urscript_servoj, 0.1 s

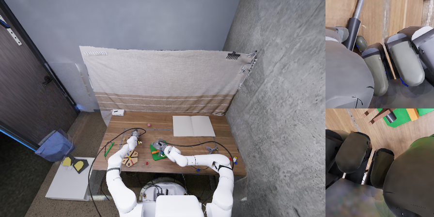R joints 9 -38 -86 -134 -48 -39 57, 460 95 221, 7 7 -99, -90 -42 -9, 92, tips -25 -114 238, -28 -219 239, 4 -138 136, 28 -137 128, 36 -151 114. L joints -13 40 107 -58 59 10 -7, 721 371 12, 28 68 -68, 94 -35 4, 14, tips -50 156 218, -49 177 219, -24 140 124, -1 144 121, 16 150 113. Camera -42 73 1317, 67 -2 -74, -2 -100 1
servoj([0.1524, -0.6642, -1.4967, -2.3311, -0.8447, -0.6796, 0.9944]) # right
rq_move(5) # right
set_thumb([-0.025, -0.114, 0.238]) # right
set_index([-0.028, -0.219, 0.239]) # right
set_middle([0.004, -0.138, 0.136]) # right
set_ring([0.028, -0.137, 0.128]) # right
set_little([0.036, -0.151, 0.114]) # right
servoj([-0.2257, 0.6955, 1.8706, -1.0165, 1.0343, 0.1781, -0.1283]) # left
rq_move(218) # left
set_thumb([-0.050, 0.156, 0.218]) # left
set_index([-0.049, 0.177, 0.219]) # left
set_middle([-0.024, 0.140, 0.124]) # left
set_ring([-0.001, 0.144, 0.121]) # left
set_little([0.016, 0.150, 0.113]) # left

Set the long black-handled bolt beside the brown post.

rq_move(0) # right
servoj([-0.2274, 0.6956, 1.8699, -1.0112, 1.0339, 0.1736, -0.1251]) # left
rq_move(255) # left
